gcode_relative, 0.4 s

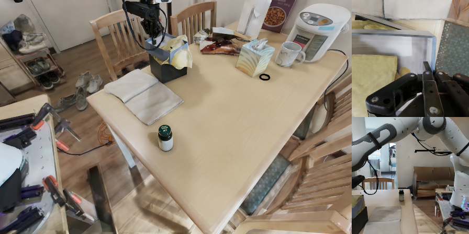R 659 314 152, -1 0 -100, -34 94 0, 3. Camera 349 -429 562, 32 54 -78, 86 -50 0

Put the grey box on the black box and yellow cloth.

G91 G1 X0.1 Y0.2 Z-10.0 A0.0 B0.0 C0.0 S0.3
